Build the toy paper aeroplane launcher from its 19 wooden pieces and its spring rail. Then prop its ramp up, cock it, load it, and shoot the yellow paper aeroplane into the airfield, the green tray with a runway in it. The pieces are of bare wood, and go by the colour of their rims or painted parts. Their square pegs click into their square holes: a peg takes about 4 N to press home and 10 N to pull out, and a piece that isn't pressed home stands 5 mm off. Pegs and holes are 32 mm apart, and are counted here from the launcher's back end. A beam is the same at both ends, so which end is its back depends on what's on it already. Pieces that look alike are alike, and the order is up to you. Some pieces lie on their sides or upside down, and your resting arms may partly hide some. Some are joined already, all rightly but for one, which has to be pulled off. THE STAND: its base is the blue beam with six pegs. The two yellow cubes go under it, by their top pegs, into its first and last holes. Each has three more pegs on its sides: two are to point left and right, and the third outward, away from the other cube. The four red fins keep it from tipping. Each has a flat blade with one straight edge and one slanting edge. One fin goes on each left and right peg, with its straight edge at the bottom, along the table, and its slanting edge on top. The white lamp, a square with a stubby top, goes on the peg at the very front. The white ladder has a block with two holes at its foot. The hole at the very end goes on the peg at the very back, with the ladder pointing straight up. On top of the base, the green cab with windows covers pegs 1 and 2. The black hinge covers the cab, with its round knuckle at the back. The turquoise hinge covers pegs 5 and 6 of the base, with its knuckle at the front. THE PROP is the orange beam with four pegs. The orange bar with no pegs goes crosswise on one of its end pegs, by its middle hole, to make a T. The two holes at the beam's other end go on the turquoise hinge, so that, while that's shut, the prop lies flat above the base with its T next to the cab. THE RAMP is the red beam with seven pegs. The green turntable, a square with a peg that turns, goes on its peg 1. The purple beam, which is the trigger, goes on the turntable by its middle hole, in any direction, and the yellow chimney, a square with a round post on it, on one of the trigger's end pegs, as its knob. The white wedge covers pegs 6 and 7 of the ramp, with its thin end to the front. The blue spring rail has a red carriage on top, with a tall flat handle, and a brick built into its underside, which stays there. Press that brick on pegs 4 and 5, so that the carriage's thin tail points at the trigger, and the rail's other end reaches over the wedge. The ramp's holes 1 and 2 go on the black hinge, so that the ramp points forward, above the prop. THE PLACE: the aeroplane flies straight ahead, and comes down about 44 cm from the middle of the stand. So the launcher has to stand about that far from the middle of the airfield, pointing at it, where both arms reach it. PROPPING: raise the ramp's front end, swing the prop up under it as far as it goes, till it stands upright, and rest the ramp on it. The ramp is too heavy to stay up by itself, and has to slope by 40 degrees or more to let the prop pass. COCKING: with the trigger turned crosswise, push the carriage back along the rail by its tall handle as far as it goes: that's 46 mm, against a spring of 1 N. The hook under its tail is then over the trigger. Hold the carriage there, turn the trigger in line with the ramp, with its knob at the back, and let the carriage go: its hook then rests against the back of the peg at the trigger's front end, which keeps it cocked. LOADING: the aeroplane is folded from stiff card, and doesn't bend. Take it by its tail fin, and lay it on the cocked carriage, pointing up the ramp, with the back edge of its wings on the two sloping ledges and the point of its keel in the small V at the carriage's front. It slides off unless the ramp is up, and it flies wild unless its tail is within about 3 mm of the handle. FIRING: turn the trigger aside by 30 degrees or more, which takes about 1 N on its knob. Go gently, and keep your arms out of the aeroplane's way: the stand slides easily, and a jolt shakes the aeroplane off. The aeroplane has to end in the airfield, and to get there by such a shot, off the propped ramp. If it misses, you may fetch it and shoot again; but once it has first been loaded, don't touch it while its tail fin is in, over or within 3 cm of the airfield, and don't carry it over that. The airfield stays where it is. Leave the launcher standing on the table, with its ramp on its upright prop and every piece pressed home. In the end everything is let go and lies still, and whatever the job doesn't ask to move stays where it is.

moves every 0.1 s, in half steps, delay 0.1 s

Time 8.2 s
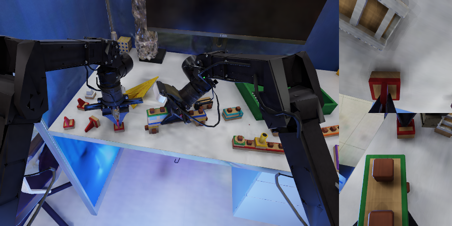C544 R495624364431570480480508598031 L461628362503599488597500523006

R502494498466516497490
R501492496466518499490
R501492494466518499490
R503492496466516499490 L500476500
R503492494465516501490 L500452500
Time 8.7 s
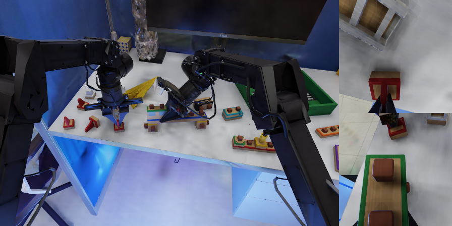C544 R495624365430567473492530595031 L461628362503599488597500523006

R503492494463518502490 L509440497506504499495
R503492494463518502490 L519438493512510500495
R503494494465516503490 L535460493522516501495
R503494494465516503490 L543484495530520501495
R503494494469514503490 L547498499536522500495
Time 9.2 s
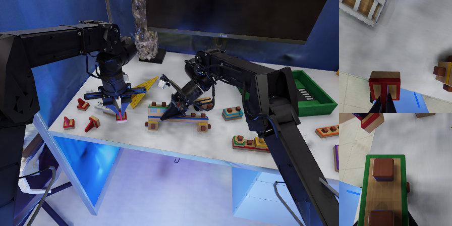C544 R496624366426560468504551586031 L466616361503600497599497517006

R503494494473512504490 L546498503539522498495
R501494494483506503490 L544496501539520498495
R499494492490504502490 L545496497539520496495
R499494492494502501490 L544496493541518496495
R499494494 L542494490541518494495
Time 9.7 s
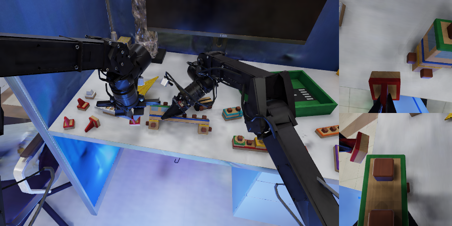C544 R496624366423555466508561579031 L476616357507597524600493499006

R499494494 L541490486542518492495
R499494494 L537490483540516492495
R499494494 L525490494529510494495
R499494496 L521492497527508494495
R498494498 L517494495527508494495
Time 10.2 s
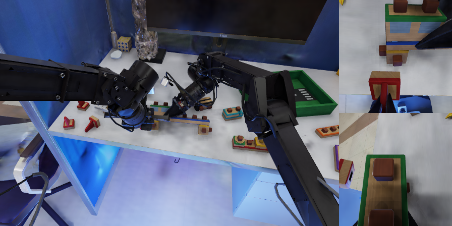C544 R496624366423554466509562578031 L484616351516587546598490484006

R498494498 L519494495523508495495
R498496500 L513498510515504496495
R498496500 L505502519509502497495
R500496502 L503508519
R500496502 L503512517
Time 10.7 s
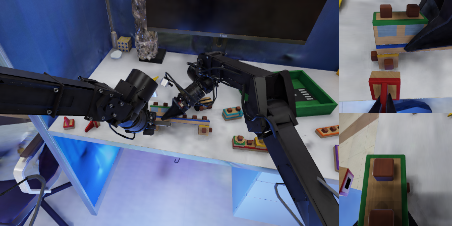C544 R496624365424555465509562578031 L486616351521582554597489479005

R500496502 L503512517
R498496502 L505508517
R498496502 L506504513
R498496502 L505500509
R498496502 L505500507
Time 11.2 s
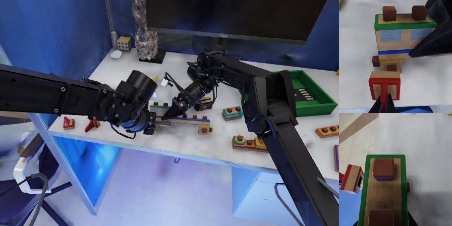C544 R497624365424555465509562577031 L486618353520582554597489479005

L505500507
L505500507
L505500507
L503498505
hold
hold
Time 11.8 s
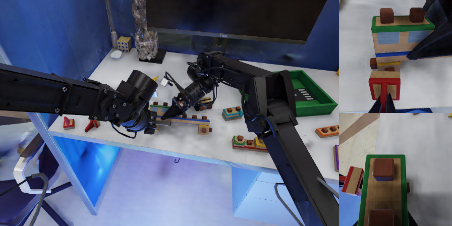C544 R496624365424554465509563577031 L486618354521581555597489479005

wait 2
R502504500 L499510504
R502508500500500498490 L501518506
R502506500 L501516504
R502506500 L502514500
R502504498 L507512495498502502495
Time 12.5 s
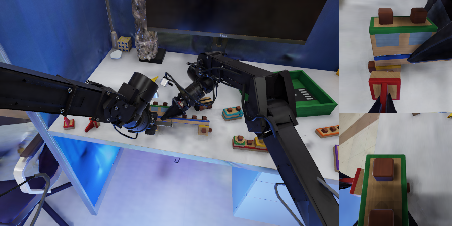C544 R496624365423554465509562578031 L487620355521581555597489479005

R500504498 L508514489
R498504500 L511518483494504501495
R496502499500498500490 L511520479494506501495
R496500497 L514522476496504501495
R495500495 L517526470495502503495
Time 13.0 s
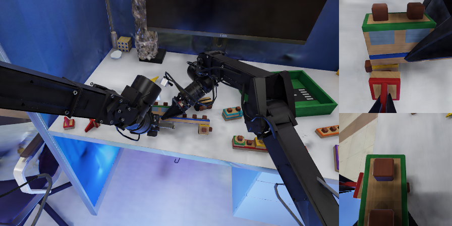C544 R497624366424555465510562578031 L488621355520580556597491478005

R495502495 L514522476501498504495
R497502493 L511520479507494505495
R497502493498500502490 L506516485507492505495
R497502493 L504510490506494503495
R497502493 L499506494506494503495
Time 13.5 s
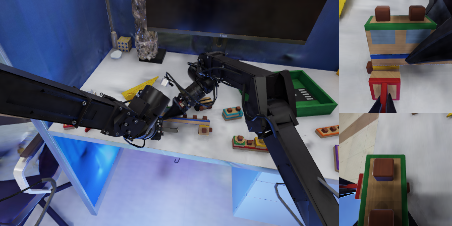C544 R497624366423554465509562578031 L489622355511575565599498485005

R497502493496498497490 L496502499508492503495
R497502495 L498502500504494503495
R499506494 L496502499502496500495
R501508494 L496500499
R501506496
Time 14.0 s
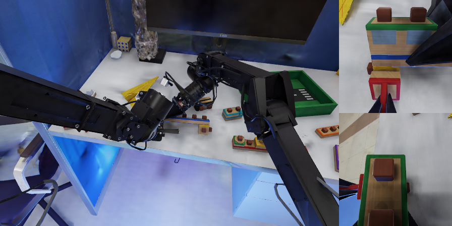C544 R496624365424554465509562578031 L488622355508573568599500488005

R500502498 L498498502
hold
hold
hold
hold
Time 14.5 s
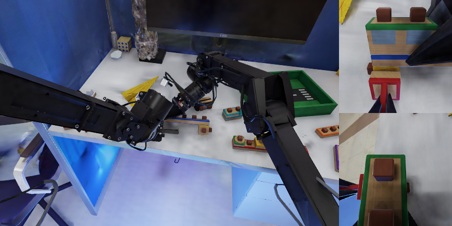C544 R496624365424554464509563577031 L488622355508573568599500488005

hold
L498498502
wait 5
R498506488494498497490 L497506508
R497508477490496496490 L494512513
R495508469486496496490 L496514514500496498495
R492508460483496493490 L496512512499494496495
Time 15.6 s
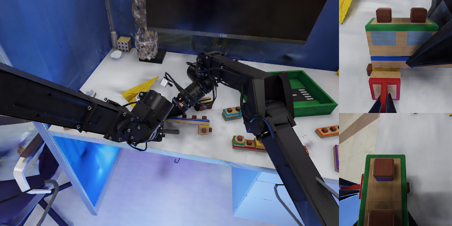C544 R496624365424554464508563577031 L489623355508572569599499489005

R490508460483496493490 L495510509499494496495
R490508460483494493490 L495508509500500502495
R490508460483494493490 L495508509501504506495
R493506467485496494490 L497508508
R494506473489496494490 L497506506500500502495
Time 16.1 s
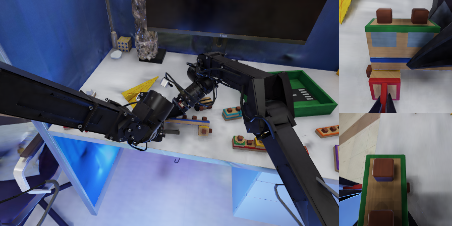C544 R496624365424554464508563577031 L489623355508572569599500489005

R495506479491498495490 L499504504
R497506483493498495490 L502502502500500498495
R500506490495498495490 L502502500
R500506490495498495490
R498506488495500495490
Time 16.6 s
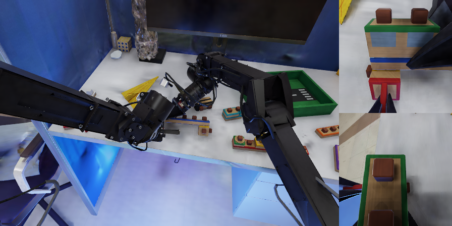C544 R496624365424554464508563577031 L489623355507572569599500489005

R498506488495500495490
R498506490497498495490
R498506488495498495490
R498506488495498495490
R500506488495500495490
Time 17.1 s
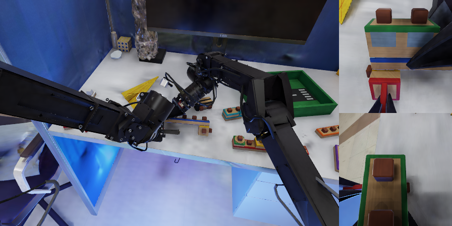C544 R496624365424554464508563577031 L489623355507572569599500489005

R500506490495498495490
R500506490
R500506490
R500506490
R500506490
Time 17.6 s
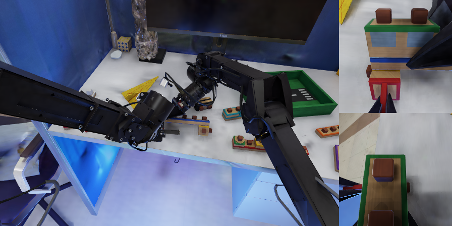C544 R496624365424554464508563577031 L489623355507572569599500489005

R500506490
R499504492
R499506492
R500506490
R499504492
R499504492
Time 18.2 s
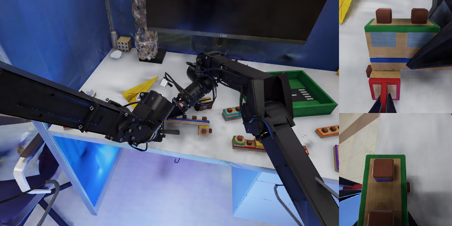C544 R496624365424554463508563577031 L489623355507572569599501489005

R500500498500500500490 L504500499
R501496506504502503490 L507498497498502498495
R501498506 L505498497498502498514
R499498506 L504498499498502498509
R501498508 L505498497498502498505
R500498510 L505500497
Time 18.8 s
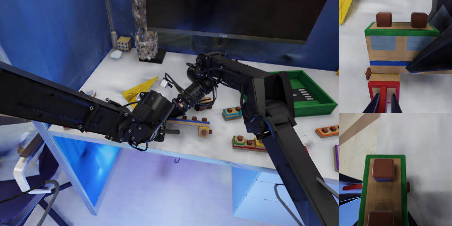C544 R496624364424554463509564576031 L489623356507572569599500489014

R500498510 L505500497
R500498510 L505500497
R500498510 L502480484
R500498510 L500460472
R502498512 L467460481496494501500
R506498513 L439474489491486505500
R506498513 L438488492491486507500
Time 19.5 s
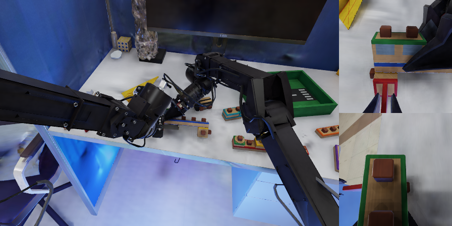C544 R496624363425554462508564576031 L487616354508572569600498490014

R504498511 L437500504491480505539
R503498509 L433508516489476504539
R501498506 L441508517491478503525
R501498504 L443508526491472503506
L443512530488466502500
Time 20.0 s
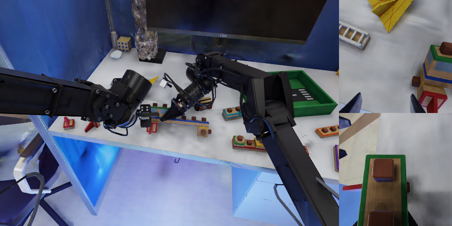C544 R496624364424554463508564577031 L472614358496575566600498508052

R493498503508496499490 L438510535488460500500
R488496502516490498490 L436510535488458500500
R485496504525486498490 L438512533490458502500
R480496499529482498490 L439512531490458502500
R478498497531482499490 L439512527491460503500
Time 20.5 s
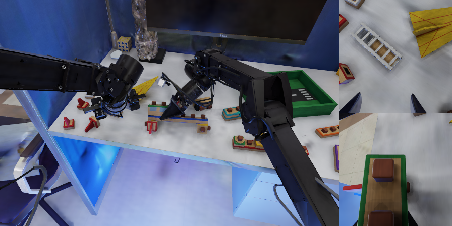C544 R495624366427559466505555584031 L459615369479580557592497539052

R480498499533480499490 L437510527491460503500
R482498499535480499490 L436512524491458503500
R484498498532482501490 L434512522491458505500
R484500500534482501490 L434514518493458505500
R484500500534480503490 L433514514493458505500
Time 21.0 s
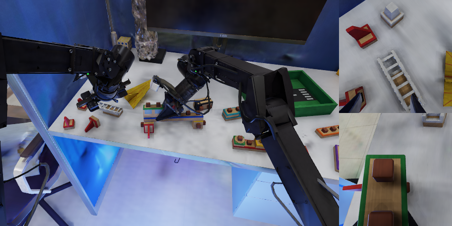C544 R491624366431566471493533594031 L445617379463582544575498566052

R486500500534480503490 L433512512495458505500
R488500498534482503490 L434512510495458507500
R488502496536482506490 L438512507495458507500
R488502496535480507490 L441514503495458507500
R488496496533480509490 L467512501497460508500
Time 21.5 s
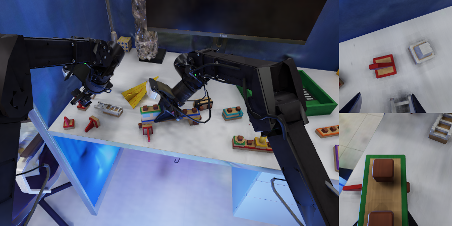C544 R490624365432570479479509597031 L432620385450582530549498587053

R490492496533480511490 L492512501499464508500
R491486495530482515490 L503520494499476506500
R493482495529482519490 L497526491497486506500
R494486497522486514490 L493516493497492506500
R496488497522486514490 L493504493495496507500
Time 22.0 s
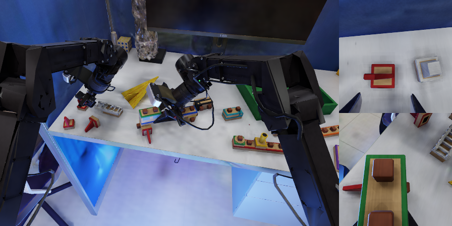C544 R489623364427567485468486594031 L430624388444581520530497595053

R496486497526486518490 L493498491495500507500
R499484496529484521490 L494498487495500507500
R498484498529482523490 L494500487495500505500
R500486498529482523490 L494498489495500505500
R501486496531484523490 L497498491
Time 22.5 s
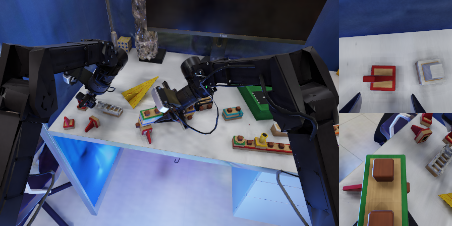C544 R489620362420558487461466586031 L429625387443580519529498596053

R501488496531484525490 L499496496
R503488496531484525490
R502490498527488522490
R502492498524490518490
R500494502517494511490
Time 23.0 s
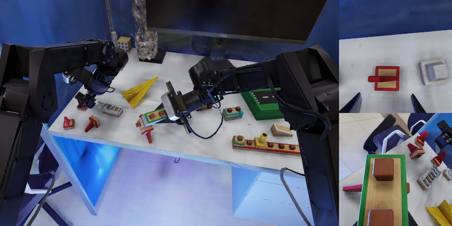C544 R490618361411545487461445574031 L429624387442579518529500596053

R499496504512496504490
R499498504508498501490
hold
hold
R497498504
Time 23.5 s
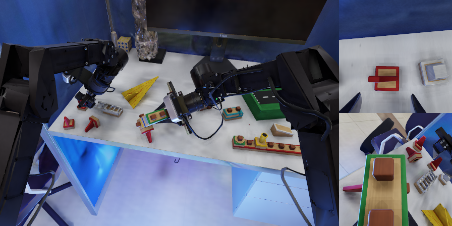C544 R490618360410542487462441571031 L429624387442579518529499596053

R499498504
hold
hold
hold
hold
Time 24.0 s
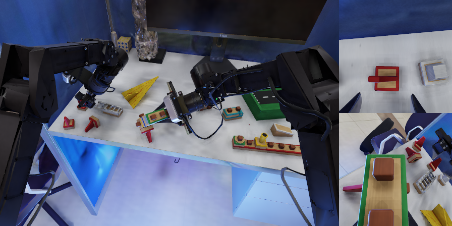C544 R490618361410542487462440570031 L429624387442579518529499596053

hold
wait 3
L491512503
L485522504
L485526506
L489518504
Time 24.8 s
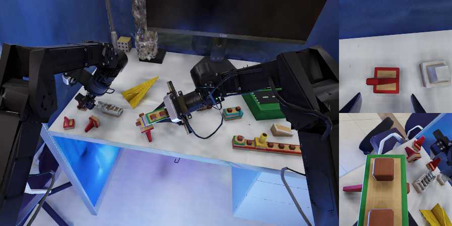C544 R490618361410542488462439570031 L428626387442579518529499596053

L491514505
L491514505
L493516505
L489518504
L489518504
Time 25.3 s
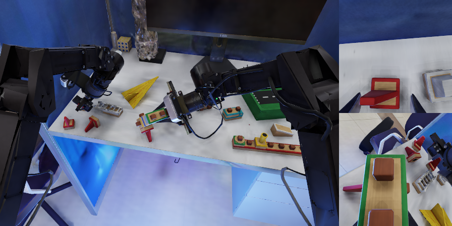C544 R490618361410542488462439570031 L425629388442579518528499596053

L493514503
L498510502500502500460
L500506500500502500460
L500504500500502500461
L500502502500502500470
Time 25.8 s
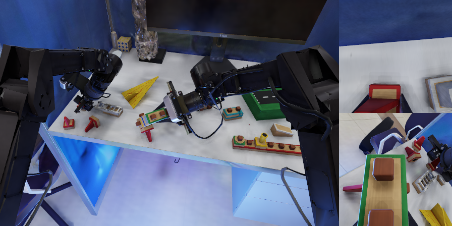C544 R490618361410542488462439570031 L424631388441579518529499596031

L502502502498500498470
L502502500498500498470
hold
hold
hold
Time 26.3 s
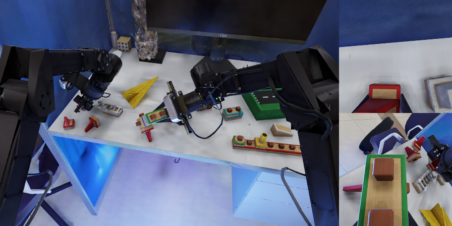C544 R490618361410542488462439570031 L424631388441579518529499596031

hold
L505478493
L508454487
L517432482497506495490
L523422483496510489490
L527446484486518484490
L527472484481524479490
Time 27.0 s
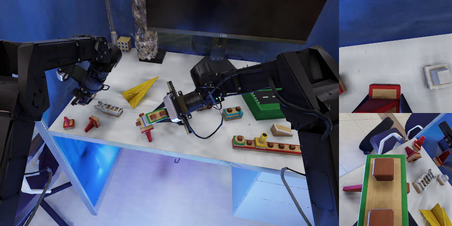C544 R490618361410542488462439570031 L427621385446583517533502594031

L529486484479526477490
L528486486481528477490
L530482488484530475490
L532480489484530475490
L532478489486530474490
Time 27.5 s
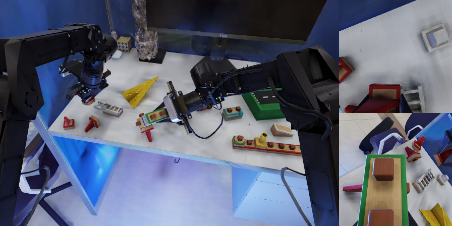C544 R490618361410542488462439570031 L434619381466593512553509584031

L532480487488532474490
L532480489490532474490
L534478491492532472490
L536478489494532473490
L536478489494532473490
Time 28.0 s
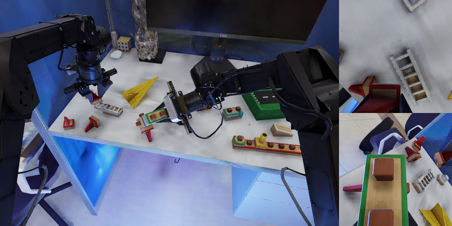C544 R490618361410542488462439570031 L442616378489599507573503569031

L536480489496532471490
L536482489496532471490
L536484489499532469490
L536484489501534470490
L538484492503534470490
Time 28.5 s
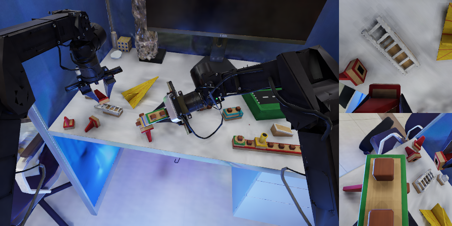C544 R490618361410542488462439570031 L450614375513599501586488549031

L537484494505532470490
L537486494505532468490
L537488496505530468490
L537490496507530467490
L537496496507530467490
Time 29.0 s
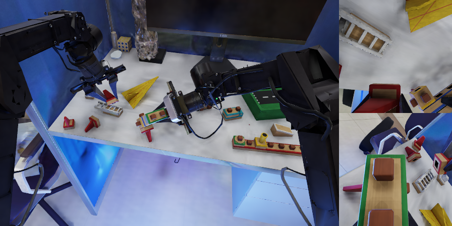C544 R490618361410542488462439570031 L458612373536593497590467528031

L535498495509530465490
L535498497511528465490
L535500499514528464490
L534500501516526464490
L533500499516524464490
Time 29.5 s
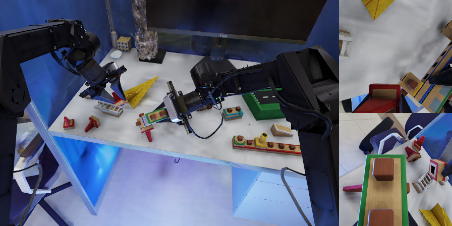C544 R490618361410542488462439570031 L465612372557582492582444506031

L532498501516524462490
L530494501518524460490
L529494498520522461490
L526490500522518461490
L524490500522518461490
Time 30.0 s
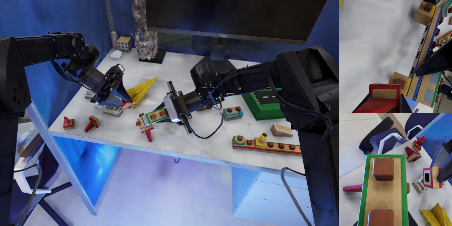C544 R490618361410542488462439570031 L470613371575565489564424486031

L522490499522516463490
L523492495522514463490
L519496493516508474490
L513498492510502485490
L511498494507500493490
